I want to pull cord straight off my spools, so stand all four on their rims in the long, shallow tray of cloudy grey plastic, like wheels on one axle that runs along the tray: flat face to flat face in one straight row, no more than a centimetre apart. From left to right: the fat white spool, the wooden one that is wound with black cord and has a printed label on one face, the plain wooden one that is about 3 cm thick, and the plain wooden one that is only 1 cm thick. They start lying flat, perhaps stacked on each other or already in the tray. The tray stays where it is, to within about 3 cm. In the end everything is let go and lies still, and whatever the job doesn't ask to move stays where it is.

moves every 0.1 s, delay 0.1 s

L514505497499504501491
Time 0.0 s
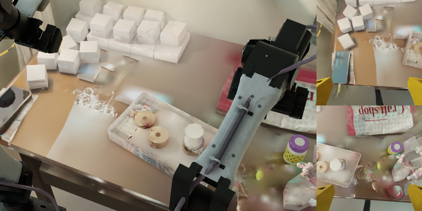C550 R557686410514587547594502467094 L427684454516587547594502465094

L528510493498507501491
L526509493499506501500
L527507494500505500500
L531506493501505500500
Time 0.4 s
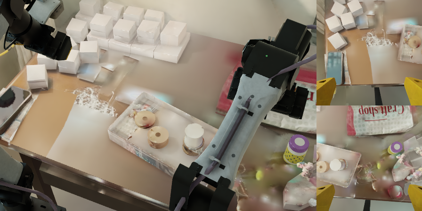C550 R557686410514587547594502467094 L434687452518589543591502458086

L536507491501507501500
L537508490500507501500
L537509491500506501500
L537511492500506501500
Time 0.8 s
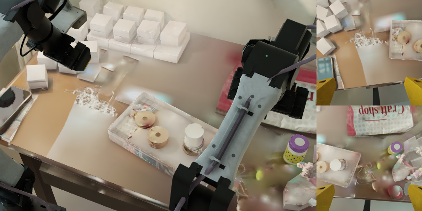C550 R557686410514587547594502467094 L446691448521590539585503448086

L525509497
L525509497499503501500
L530510496499504501500
L538513494499507501500
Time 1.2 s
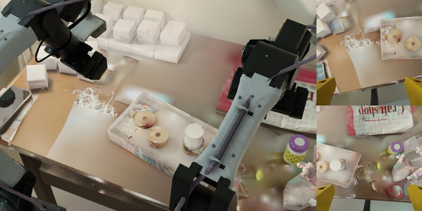C550 R557686410514587547594502467094 L457695445523591535580504439086

L526510496499504500500
L526510496499504500500
L531510495499505500500
L540514492499507501500
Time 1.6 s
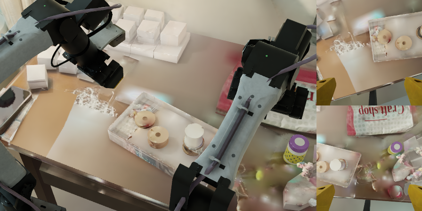C550 R557686410514587547594502467094 L465698442524592532575503434086

L528510496499504501500
L527508496500504500500
L532507496500506499500
L541510493500508499500
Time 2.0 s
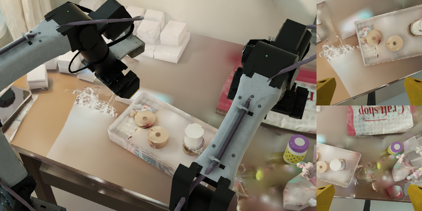C550 R557686410514587547594502467094 L477704439524593527568503427086

L530506496500505499500
L531503497500505498500
L536501496501506497500
L545504494500509497500
